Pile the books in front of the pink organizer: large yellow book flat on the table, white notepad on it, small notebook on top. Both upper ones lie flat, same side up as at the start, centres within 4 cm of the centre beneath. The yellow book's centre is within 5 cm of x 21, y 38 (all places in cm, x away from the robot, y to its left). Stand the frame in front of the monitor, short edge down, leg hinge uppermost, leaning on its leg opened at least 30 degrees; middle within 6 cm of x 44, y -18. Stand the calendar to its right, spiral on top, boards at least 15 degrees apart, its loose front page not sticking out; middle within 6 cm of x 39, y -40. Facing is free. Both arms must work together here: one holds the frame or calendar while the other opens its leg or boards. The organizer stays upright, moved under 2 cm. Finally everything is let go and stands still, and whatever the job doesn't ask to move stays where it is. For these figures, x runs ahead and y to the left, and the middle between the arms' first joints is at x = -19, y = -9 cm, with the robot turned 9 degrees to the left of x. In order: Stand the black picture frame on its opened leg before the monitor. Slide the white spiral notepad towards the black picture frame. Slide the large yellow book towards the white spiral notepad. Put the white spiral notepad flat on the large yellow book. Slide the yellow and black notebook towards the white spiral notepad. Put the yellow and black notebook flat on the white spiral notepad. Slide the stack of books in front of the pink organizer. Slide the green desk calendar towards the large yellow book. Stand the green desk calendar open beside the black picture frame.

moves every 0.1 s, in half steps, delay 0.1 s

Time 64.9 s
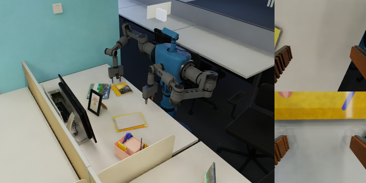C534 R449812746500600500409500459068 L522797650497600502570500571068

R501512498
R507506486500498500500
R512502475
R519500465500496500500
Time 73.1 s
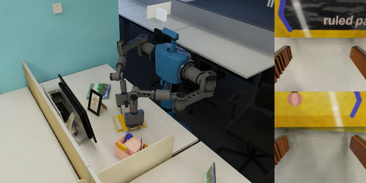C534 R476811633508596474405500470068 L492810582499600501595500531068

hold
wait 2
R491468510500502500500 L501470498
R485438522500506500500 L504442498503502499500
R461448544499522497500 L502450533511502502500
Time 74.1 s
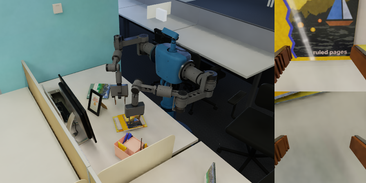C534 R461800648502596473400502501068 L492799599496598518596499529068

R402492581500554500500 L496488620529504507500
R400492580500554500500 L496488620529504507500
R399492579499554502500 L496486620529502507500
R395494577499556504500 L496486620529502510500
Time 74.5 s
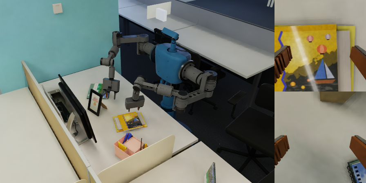C534 R440798665491596474409502542068 L491796625490592539597499526068

R397494575499554504500 L496488620529502510500
R397492575499554504500 L497494568517502504500
R398492573499554504500 L502500516
R397494571499554504500
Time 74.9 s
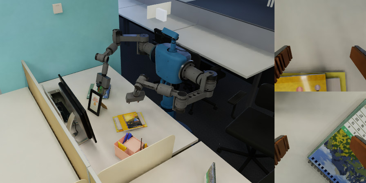C534 R418797681478595480434500575068 L490794644487584553597500524068

R395494569498554506500
R398494569498552506500
R397494571498554506500
R397494571498554506500
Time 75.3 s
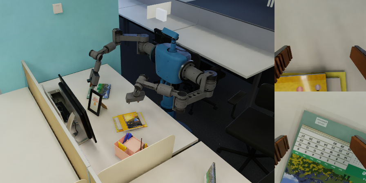C534 R395796697467594491471499596068 L490794644487584553597500524068

R397494568497554508500
R445496535499530504500
R491498506
hold
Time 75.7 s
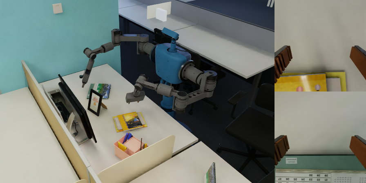C534 R379795708462593501501500600068 L490794644487584553597500524068

hold
hold
L500532493
L501564488
L501568488
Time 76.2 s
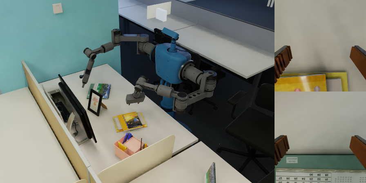C534 R379795708462593501501500600068 L491799643487584553597500524068

L501562491
L501546496
L501532498
L501520498
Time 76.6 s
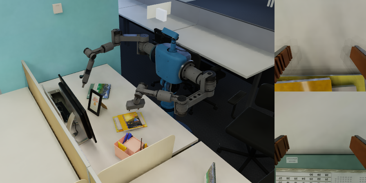C534 R379795708462593501501500600068 L491811641487584553597500524068

L501510496
L502504487
L506502477
L507500471496502499500
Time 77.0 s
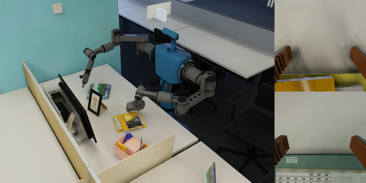C534 R379795708462593501501500600068 L491813639487584553597500524068

L508500470493506500500
L510502468489512498500
L511502466488514497500
L511500459484518499500
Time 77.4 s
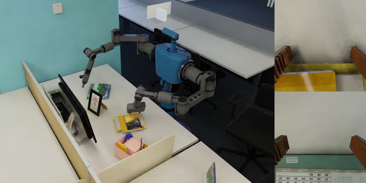C534 R379794708462593501501500600068 L493814633491587549598500518068

L511502452481522499500
L510502449482522498500
L509502448481520499500
L506502448480522501500
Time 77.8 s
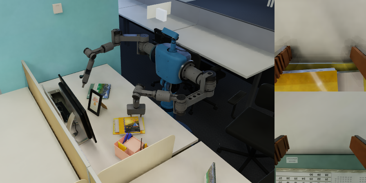C534 R379794708462593501501500600068 L496814623499593537600500502068

L502500446482522502500
L502500453483518500500
L499502458484518502500
L498502463486516503500
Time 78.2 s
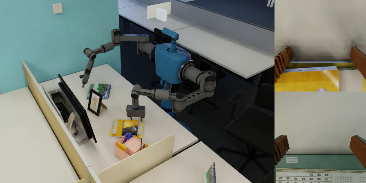C534 R379794708462593501501500600068 L496814612503597524599500486068

L497502464487514501500
L499500480493508500500
hold
hold
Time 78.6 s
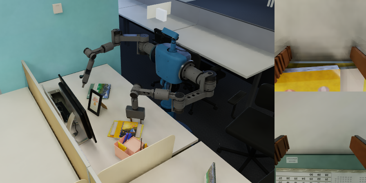C534 R379794708462593501501500600068 L496815606504598517598500478068

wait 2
L502480508
L502460518502498501500
L488452511506486506500
L476450503509472508500
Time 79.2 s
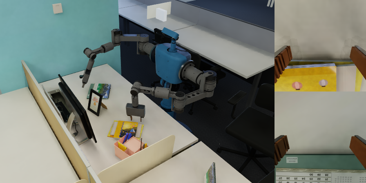C534 R379794708462593501501500600068 L496809608503598518598501481068

L456464497517454511500
L439478490520438516500
L433482489522434517500
L433482489525434517500
